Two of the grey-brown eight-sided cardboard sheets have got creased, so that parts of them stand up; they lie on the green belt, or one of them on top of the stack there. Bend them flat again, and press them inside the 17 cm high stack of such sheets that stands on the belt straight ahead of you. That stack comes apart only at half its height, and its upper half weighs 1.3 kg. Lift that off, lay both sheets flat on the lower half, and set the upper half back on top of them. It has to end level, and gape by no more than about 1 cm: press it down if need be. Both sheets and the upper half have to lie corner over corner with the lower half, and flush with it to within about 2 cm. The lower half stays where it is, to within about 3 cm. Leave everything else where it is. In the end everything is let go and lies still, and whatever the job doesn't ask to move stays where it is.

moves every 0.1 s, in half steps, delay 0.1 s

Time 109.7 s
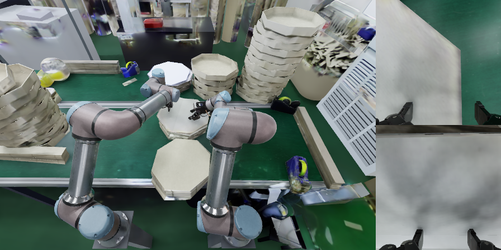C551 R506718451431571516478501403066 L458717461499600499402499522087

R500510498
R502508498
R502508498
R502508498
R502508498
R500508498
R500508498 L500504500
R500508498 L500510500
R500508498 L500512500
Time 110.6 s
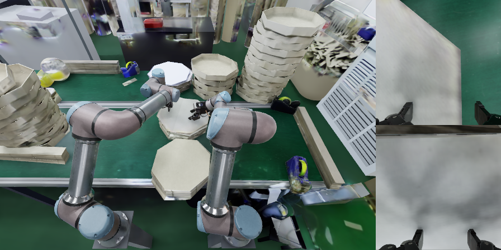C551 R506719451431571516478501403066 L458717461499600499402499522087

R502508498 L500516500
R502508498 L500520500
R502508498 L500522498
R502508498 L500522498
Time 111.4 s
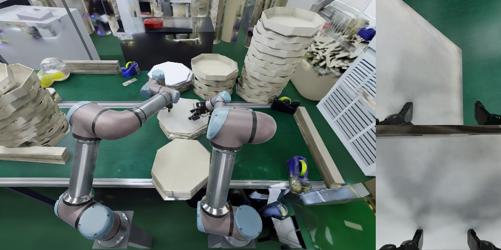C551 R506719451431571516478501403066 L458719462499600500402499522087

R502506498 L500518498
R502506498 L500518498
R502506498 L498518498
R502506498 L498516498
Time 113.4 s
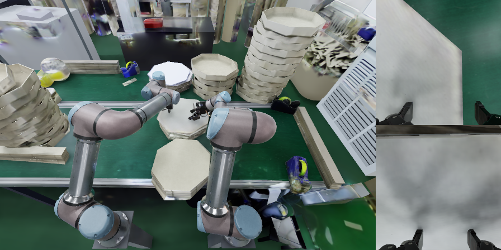C551 R506719451431571516478501403066 L458721462499600500402499522087

R500496496 L498488500
R500484496 L498474500
R504462490 L498452490504504496500
R507442484500500502500 L497434482506506494500
R509438478502498502507 L495432474508510492500
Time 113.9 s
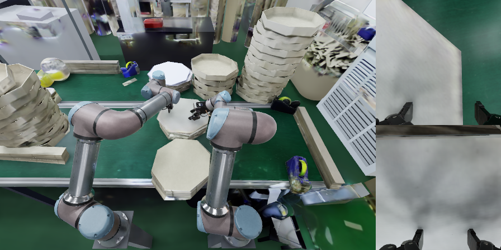C551 R506718450431571516478500403066 L458719461499600499403499523087

R513444473502498504507 L494444466508512490500
R514454467502498504507 L492456462508514490500
R516462463502498504506 L492464460508516490500
R516468463502498504500 L492470462508516490500
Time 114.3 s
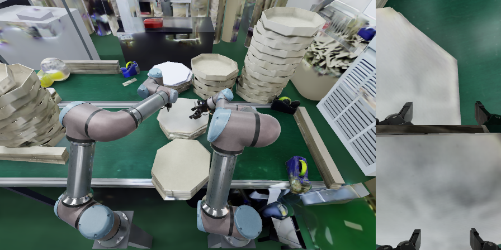C551 R507711447431570515478500402072 L457713458503600502404502527087

R516476461502498506500 L492478460508516490500
R516484459502498506500 L492484460509516488500
R518490457502496506500 L490490459509516488500
R518492455502496506500 L490494457509516488500
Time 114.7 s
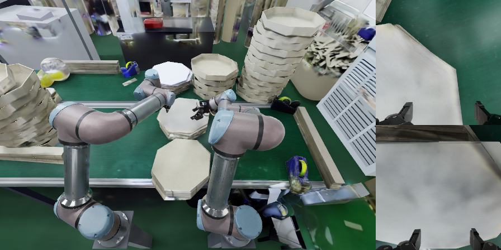C551 R509708442429569515479500402072 L457710453507600505406505534087

R518494453502496506500 L490496457509516488500
R518496453502496506500 L490496457509516488500
R516496459 L492496464506514490500
R516496459502498504507 L492496464506514490500
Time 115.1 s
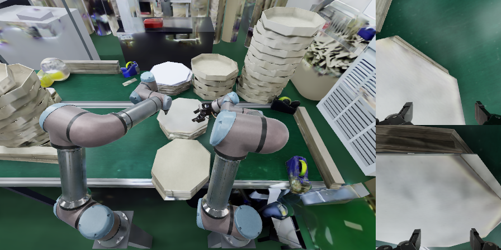C551 R511708437427567514481500402072 L456710448512599508409508540087

R516496459502498504507 L492496464506514490500
R518496457502498504507 L492498462508514490500
R518498455502498506507 L492498460508516490500
R520498455502498506500 L492498458509516488500
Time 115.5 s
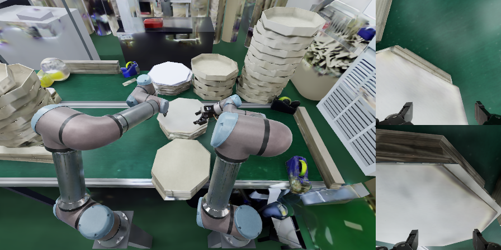C551 R513708432426566514481500402079 L455710443517598509412511546087

R520498455504498506500 L492498458509516488500
R518498457504498506500 L492496462508514490500
R518498457502496506500 L492496462508514490500
R518498457502496506500 L492496462508514490500
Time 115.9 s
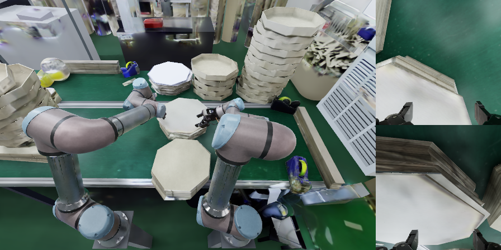C551 R515708427424564514482500402079 L454711439522597511416513552087

R518498457502496504500 L492498460508516490500
R518498455502498504500 L492498460509516488500
R518498455502498504500 L492498458509516488500
R518498455502498506500 L492498458509516488500
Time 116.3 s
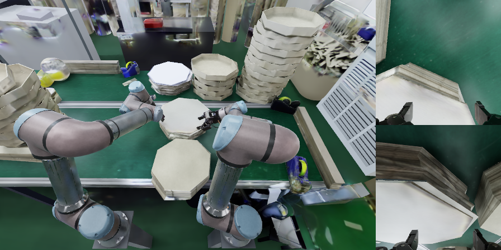C551 R518708421423562513484500401079 L453711434526596512420515558087

R516498457502498506500 L492498462506514490500
R518498457502498506506 L492498462506514490500
R518498457502498506506 L492498462506516490500
R518498457502498504506 L492498460508516490500
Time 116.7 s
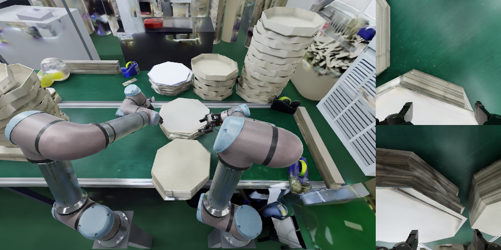C551 R520708416421560512485500401079 L453711429531594513424516563087

R518498455502496504506 L492498458509516488500
R518498455502496504500 L492498458509516488500
R518498455502496506500 L492498458509516488500
R518498457502498506500 L492496462508514490500
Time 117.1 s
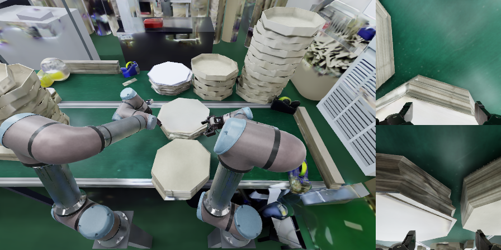C551 R522708411420559511486500401085 L452711424536592514430518569087

R518498457 L492498462508514490500
R518498457 L492498462508514490500
R518500455502498504500 L492500460508516490500
R518500455 L492502458509516488500
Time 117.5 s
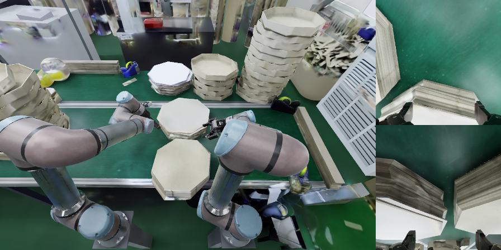C551 R524708405418557511487500401085 L451711420541590514435518574087

R518500455 L492502458509516488500
R518500453 L492502458509516488500
R518500457502498502500 L492502460506514490500
R518500457 L492504460506514490500
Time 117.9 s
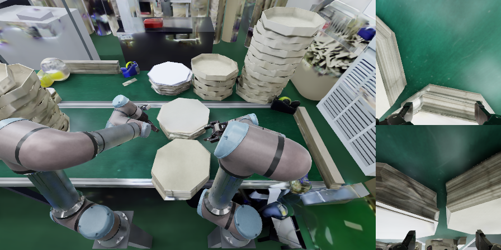C551 R526709400418556510487500401085 L450712415546588514441519578087

R518500457 L492504460506514490500
R518500455 L492506460508516490500
R518500455 L490506459509516488500
R520500455 L490508457509516488500
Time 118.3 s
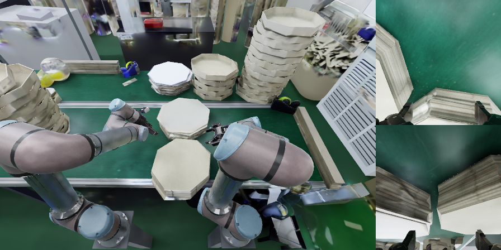C551 R528709395417555510488500401085 L450713410550585513447519582087

R520500455 L490508457509516488500
R518500457 L492506460508514490500
R518500457 L492508460508514490500
R518500457 L492508460508514490500
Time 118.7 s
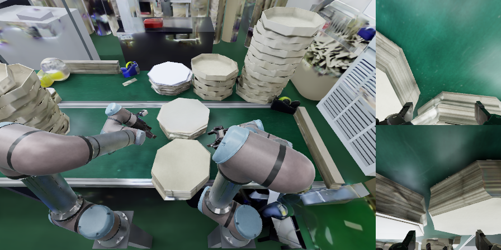C551 R531709389417555510488500401085 L449714405555583512453519586087

R518500455 L492510460508516490500
R518500455 L492510460509516488500
R518500453 L492510458509516488500
R518500453 L492510458509516488500
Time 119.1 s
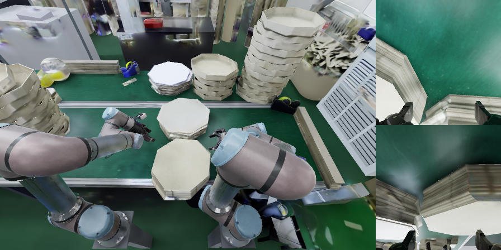C551 R533709384417555510488500401085 L448715400559580511459518590087

R518500457 L492510460506514490500
R518502457 L492510460506514490500
R518504457 L492512460508514490500
R518504457 L492512458508516490500
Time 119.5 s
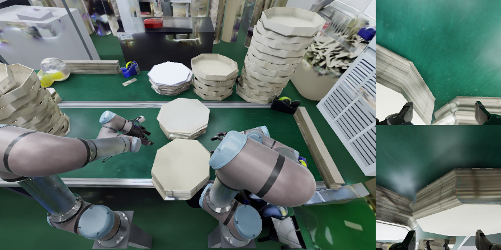C551 R535709379417555510488500401085 L447717395563577509466517593087

R518506455 L492512458509516488500
R518506455 L492514456509516488500
R518506455 L492514456509516488500
R516504459 L492512460506514490500
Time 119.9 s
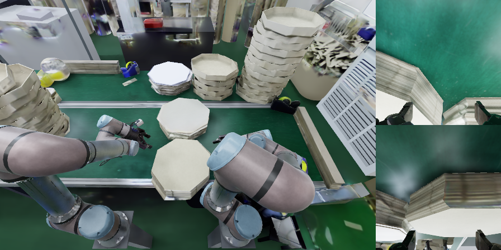C551 R537710374417555510488500401085 L446718390567574507473515595087

R516508461 L492512460506514490500
R516514461 L492512460506516490500
R516518461 L492512458508516490500
R516520461 L490514455509516488500
